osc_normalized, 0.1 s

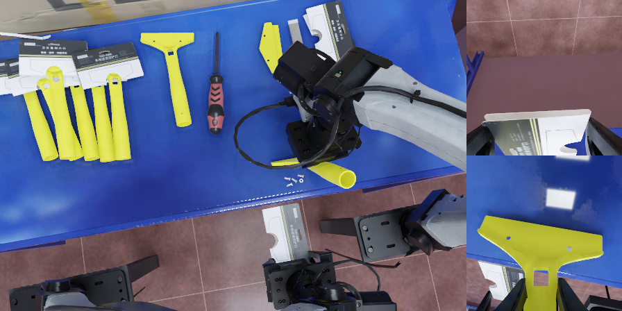R 152 -142 58, -28 16 -95, 7 -98 -18, 22. L -13 -81 3, 35 1 -94, 3 100 2, 67. Camera 75 7 799, 15 -3 -99, -20 -98 0

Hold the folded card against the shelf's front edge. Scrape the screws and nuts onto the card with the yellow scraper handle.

[0.000, 0.000, 0.000, 0.000, 0.000, 0.000, 1.00, 0.003, -0.015, 0.001, 0.000, 0.000, 0.000, 0.46]
